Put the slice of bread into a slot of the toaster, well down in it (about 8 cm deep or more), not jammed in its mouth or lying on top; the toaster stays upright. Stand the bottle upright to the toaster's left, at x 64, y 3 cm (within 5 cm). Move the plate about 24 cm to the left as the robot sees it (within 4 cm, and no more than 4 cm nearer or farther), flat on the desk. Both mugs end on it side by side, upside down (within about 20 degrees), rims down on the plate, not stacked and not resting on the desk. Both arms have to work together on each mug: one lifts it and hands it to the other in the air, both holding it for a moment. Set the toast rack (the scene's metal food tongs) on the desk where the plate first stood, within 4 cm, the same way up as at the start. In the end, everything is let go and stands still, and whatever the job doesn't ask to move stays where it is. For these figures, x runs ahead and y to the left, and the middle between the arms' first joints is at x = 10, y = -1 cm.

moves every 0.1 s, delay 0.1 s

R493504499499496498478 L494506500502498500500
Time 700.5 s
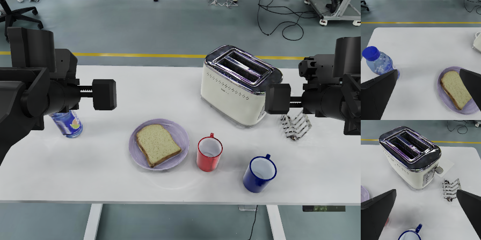C552 R568599350498566575600500502086 L445598350503566575600498498086

R487508498498491496478 L488513501505496500500
R472516497497481491490 L475528502511492501500
R462523496496473488509 L465539503515489502500
R451528495496466486500 L457548503517487503500
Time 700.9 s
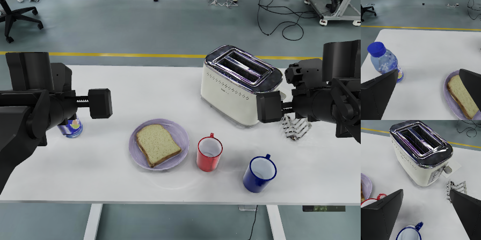C552 R558605349488570570596490526065 L436609350495556583600498507086

R449531495496463485500 L455549502518487503500
R447531494497462485500 L456547501518488504500
R448530494499462485500 L458545502517488505500
R447531494500461486500 L471533501512492504500
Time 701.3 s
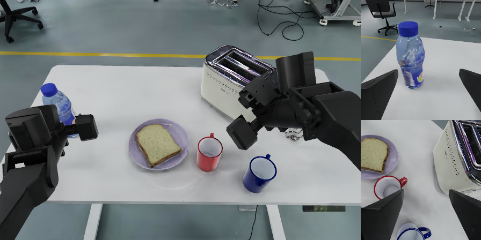C552 R540615347471576557571477567064 L420626351479537591597500523086

R447531495501460487500 L481520500508495503500
R447531495502460488500 L491506501505498502500
R447531495503460489500 L497502500
R446532495503460491500
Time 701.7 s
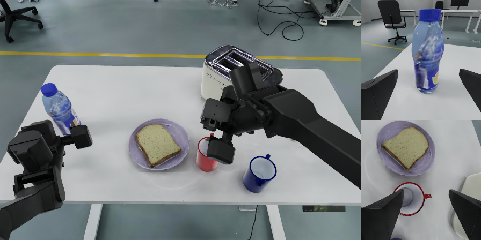C552 R516630345456583535513468594064 L413633351472526592596500529086

R446533496504459492500
R450532497505461494500
R454531497505464495500
R467522498503474497500
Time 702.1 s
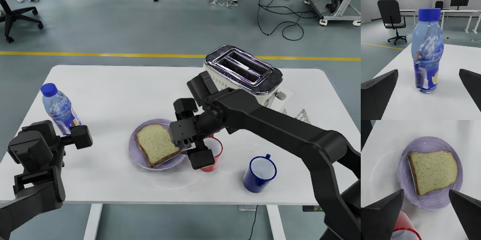C552 R496644343450586513460464584064 L413633351472526592596500529086

R479515499502483498500
R491506500501493499500
R497502500
hold
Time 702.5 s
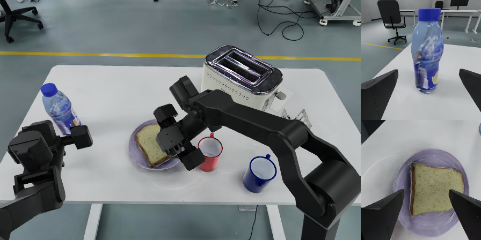C552 R490648343450587506447464577064 L413633351472526592596500529086

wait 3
R499506501
R499512503
R496523506502502497500
R494530509504503494500
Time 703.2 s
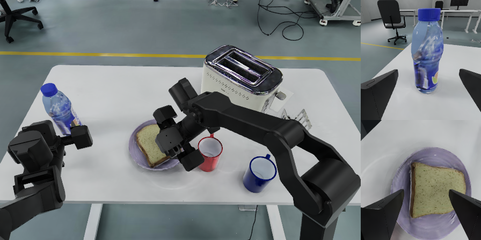C552 R490651344451587507447464577064 L413633351472526592596500529086

R493528509503502496500
R495523508
R496514507
R496509506
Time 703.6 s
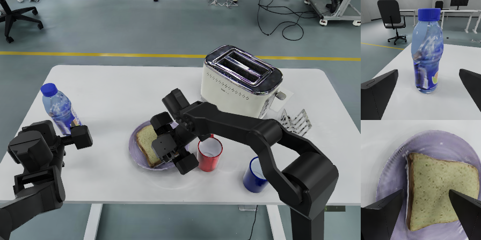C552 R488662347455589511447464577064 L413633351472526592596500529086

R496503504 L498502508
R497499504501500501500 L496504515
R498493502506500504500 L493507528500500499500
R499490501509500506500 L491510537
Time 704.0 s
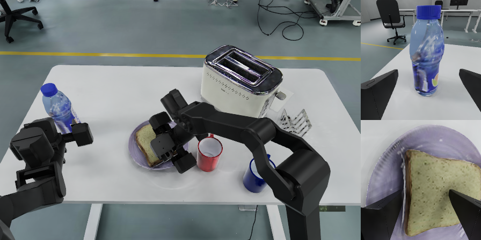C552 R487662349454588513448461576064 L412635357473527592596500528086

R498483501513500509500 L491508536
R499479501515500511500 L491507531
R499475501516500511500 L492506524
R499473502516500511500 L493505520
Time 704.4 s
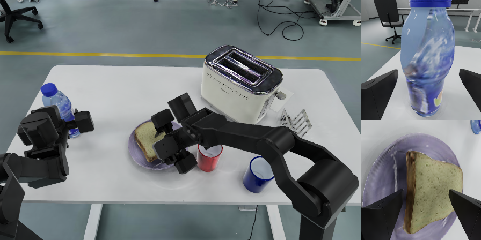C552 R486655349444578527453443567064 L409638368473527592596500528086

R497471504513499510500 L496503511500500500494
R496471505509497509500 L498501505500500500494
R494470508504496507500 L500499501500500500489
R493472511501496505500 L500500501500500500489
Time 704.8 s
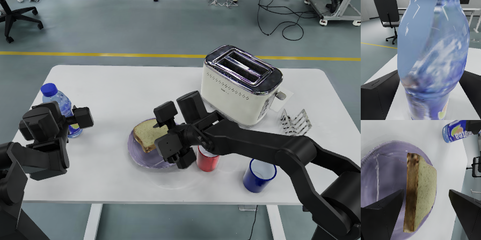C552 R485644352434565538461427557064 L407639372472527592596500529076

R490473514499498502500 L500500501500500500489
R489476516 L501499501500501500489
R488481517497500498500 L500495500500500500489
R488488517495500496500 L500491500500500500489
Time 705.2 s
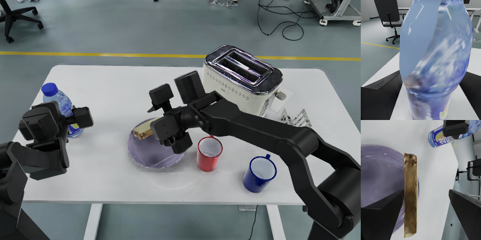C552 R480633359431563535462427557064 L407639372472528592596500529068

R492503512490500493494 L500482500500500500489
R495516508487499491494 L499472501501500501494
R498521503486500491489 L499474501501500501494
R500521500487500492489 L499479501502500501494
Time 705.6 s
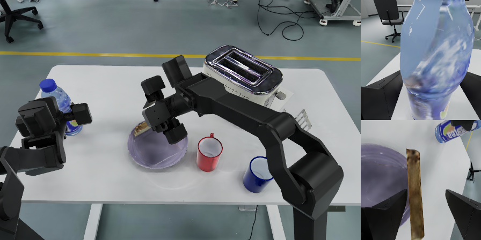C552 R478637362439576523454442567054 L407633372473529592596500529068

R501513497493500495494 L500490500501500500505
R502507496497500498489 L499493501
R501502497500500500489 L499495501
R500500499500500500489 L499495501
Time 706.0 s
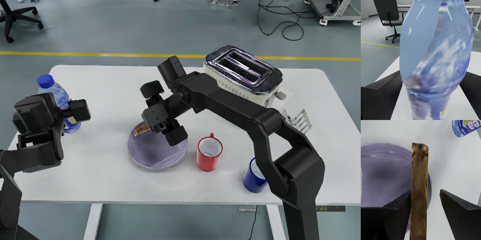C552 R478641361442580518451449571023 L407632372473530591596500529068

R500499500500500500489 L500495501
R500499500500500500489 L500496501
R500500499500500500491 L499497500
R500500499500500500490 L500498500
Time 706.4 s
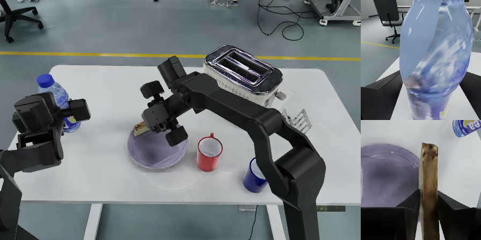C552 R478641361442580518451449571017 L407631372473530592596500529068

R500500500500500500491
R500500500500500500492
R499499500500500500495
R499499500500500500495
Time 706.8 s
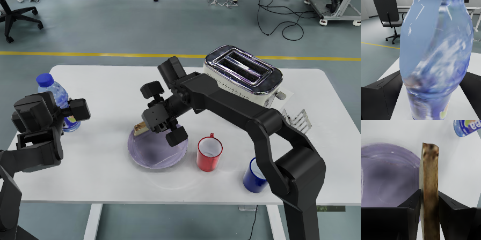C552 R478641361442580518451449571015 L407631372473529592596500529068

R500500500500500500504
hold
hold
hold
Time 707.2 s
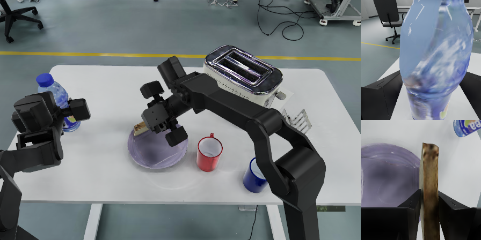C552 R478641361442580518451449571015 L407631373473529592596500529068

hold
R500492500 L508499506500502500500
R500485500 L514499511500504500500
R504467501500502501500 L532498521500509500500
R509453503500504501500 L546498528500512500500
R525450511499513503500 L558498531500514500500
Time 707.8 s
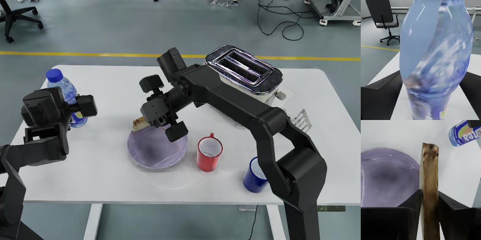C552 R479629362442579519453449572015 L418630380482529594598500518069

R539456517497521504500 L562498530500515500500
R547460520496525505500 L563499526500514500500
R548460520497525505500 L565499523500514500500
R547459519498525506500 L566500519500514500500
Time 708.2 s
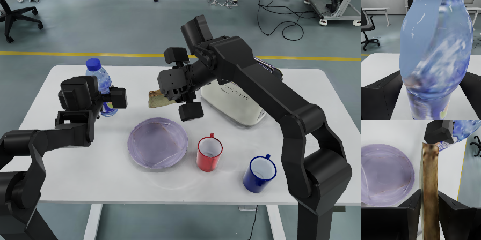C552 R496612369446577534481449584015 L444630391502528596600500498069

R548460519498526506500 L566499516500514500500
R549462520498526507500 L567499512500514500500
R550463520498526508500 L568500509500514500500
R552469523499528509500 L569500504500514500500
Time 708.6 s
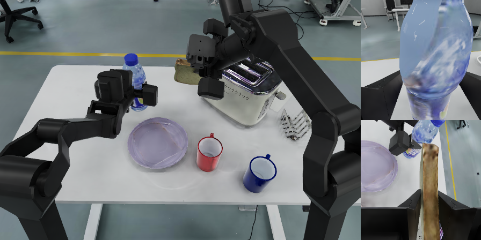C552 R513598376454574549513451586015 L467630396518528594598500481069

R554475526499529510500 L569501501500514500500
R553488528499527510500 L561505498500512500500
R551495528501525509500 L551508497500510500500
R535503521500518507500 L529517498500505500500
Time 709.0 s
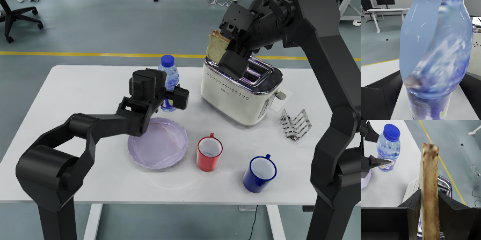C552 R537590388469569565554456572015 L496632395537529588592500462069

R521505514500511504500 L510524499
R509503506500505502500 L501522500
R503501502 L499517501
L500508499500500500518
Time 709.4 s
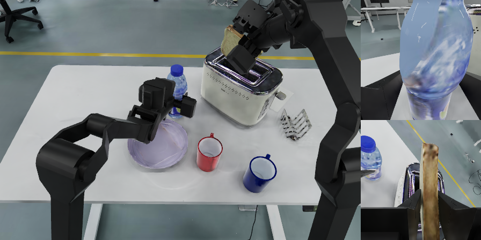C552 R543592392473568568563458566015 L498639395538528588592500461069

L499503498500500500518
L499503498500500500511
L499507499
L499507499
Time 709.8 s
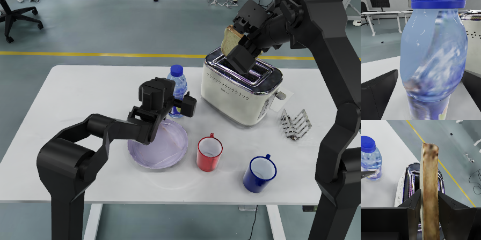C552 R543591392473568568563458566015 L499637395538525589592500461086

L500507498
L500506498
L499504500
L500504500
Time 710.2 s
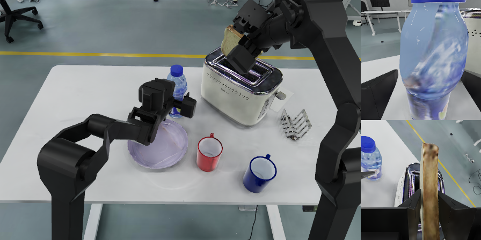C552 R543591392473568569563458566015 L498639395538526589592500461086

L499502500
hold
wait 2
R502505499498501500509 L498498493
R503510499496501500500 L495497486
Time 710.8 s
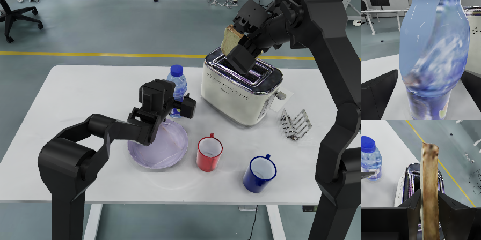C552 R543592391473568568563458566015 L498639394538527589592500461086

R503513500495501501500 L487493469499500501500
R502514501495501501500 L482490456498500501500
R503515503496501501500 L474497457488500503495
R502515504496500501500 L470506463479500506495
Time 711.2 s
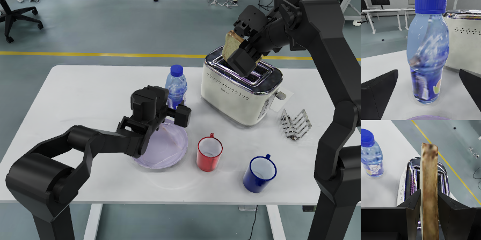C552 R544597391474572564565463567016 L491635380537531588592500461082

R502515505496500502500 L469511473474499506495
R503514506496501502500 L471515479473499505495
R502517506496501502500 L473513482472498503495
R502519507496500503500 L473514481471498502495
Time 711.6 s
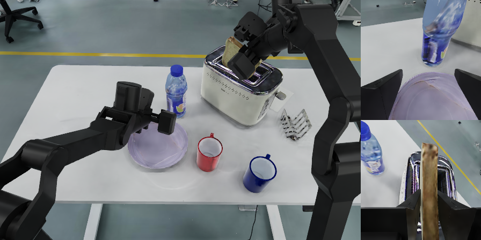C552 R545602393473574561566468568016 L481640371533561572593493463073

R502520508496500503500 L472515480471497501495
R501520508496500502500 L472514480471496500495
R501521507495500501500 L472515479470494498495
R501521506495500501500 L472514479470493497495
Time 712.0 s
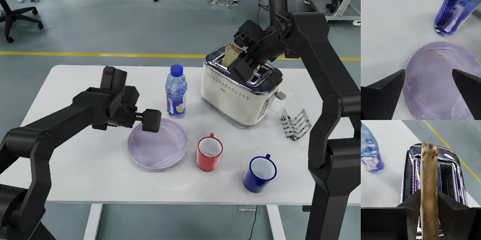C552 R546611397471577557567474569016 L468645362529587540595479476061

R501519505496501500500 L473513480472492496495
R501517505496501500500 L475511482474492495495
R500509503497500500534 L482509487481494496495
R500502501499500500534 L489505491488496497495
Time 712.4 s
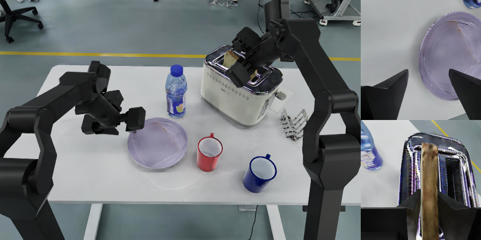C552 R547618398472580553568478570028 L458650355532594510595469496053

R499499499500500500522 L496502496495498499495
L498500499
L500500500500500500495
hold
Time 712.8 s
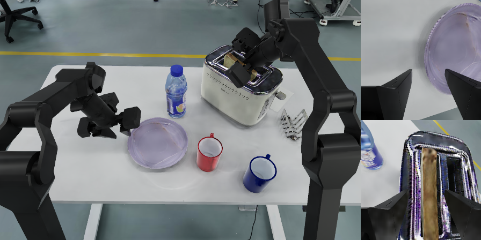C552 R547617398472580553568478570050 L457650354532594507595468498047

hold
hold
hold
hold
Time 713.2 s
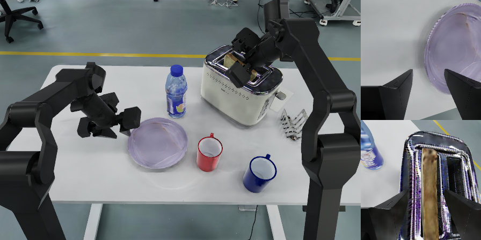C552 R547617398472580553568478570050 L457650354532594507595468498044

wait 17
R499492498502499500500 L501505502
R499485496503499501500 L503510503500499499500
R492476480504500502536 L505517503
R486471465504502503536 L506520503
R480485450501505505523 L506520503
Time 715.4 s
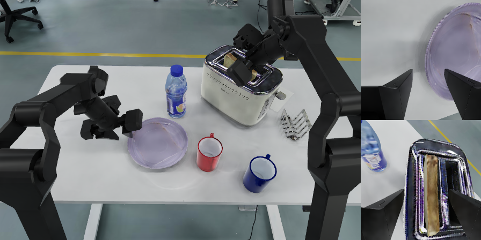C552 R544609391470577556569477569084 L459656355533594507594467499044

R480500443499507507500 L506518502
R481519442498508508500 L506515501
R483527444498508508500 L505513501
R487535447498507507500 L503508501500500499495
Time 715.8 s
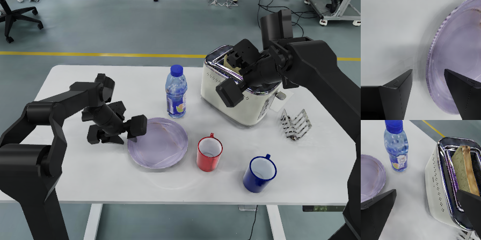C552 R536613368468575559577485561086 L461662356533594507594467499044

R489538449498506507500 L502505500500500499495
R491541450499505507500 L500502500500500500492
R491542450499505507500 L500501500500500500492
R492539453499504507500 L500500500500500500492
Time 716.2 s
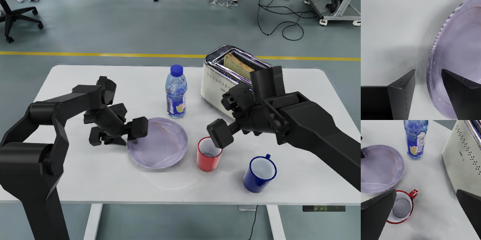C552 R532628347466573560583493555086 L461664356534594507594466499027

R493536455498503507500 L500500500500500500492
R496524467499502505500 L501500500500500500492
R497515478499501503500 L500500500500500500492
R499505491 L500500500500500500492
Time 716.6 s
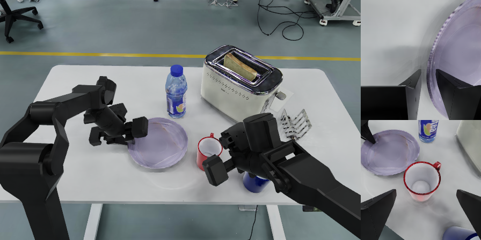C552 R530638333464571560585500552086 L461664356534594507594466499013

R500502497 L500500500500500500495
L500500500500500500495
L500500500500500500495
L500500500500500500495
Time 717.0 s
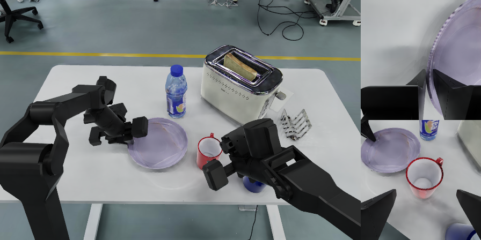C552 R529639332463571560585500552086 L461663356534594507594466499009

L500500500500500500495
R497504504501498500500 L491500500500500500495
R495509508501497500500 L482500499500500501504
R492517512500496500500 L466500499
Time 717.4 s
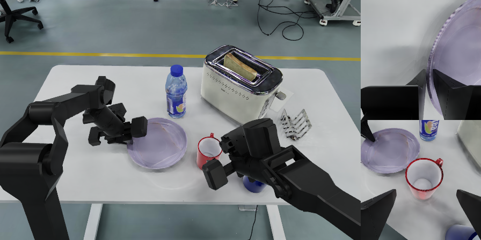C552 R529639333463571560585500553086 L460663356534594507594466499008

R490521516500495500500 L455500499
R489521517500497500500 L449500499
R489519516 L450501498
R490516513 L450500499
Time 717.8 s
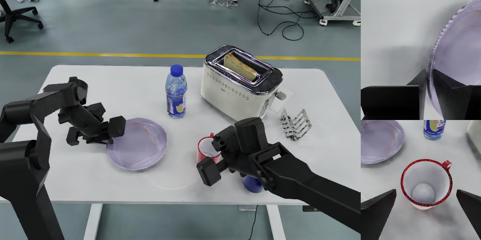C552 R524648339459571558582500558086 L440663355534594508594466499008

R493512511 L450500499499500501500
R495506506500500500494 L450500499
R498503503500500500494 L450500499
R499501502500500500488 L450500499
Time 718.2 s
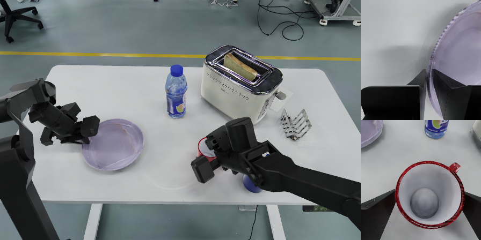C552 R522652342459571558582500558076 L420663356534594507594466500007

R500501501500500500488 L450500499
R500501500500500500488 L462500499500501501504
R500501499500500500488 L473500499
R501501500500500500494 L487500500500500500538
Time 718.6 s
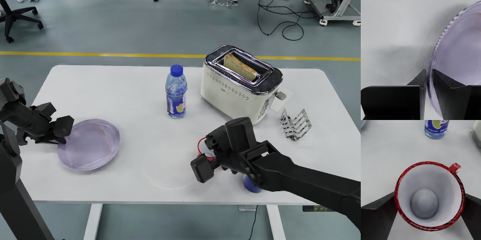C552 R522652343459570558582500558069 L405663355534594507594466499007

R500500500500500500488 L495499500500500500538
R500500500500500500494 L500499500500500500527
R500500500500500500494 L501500500500500500505
R500500500500500500494
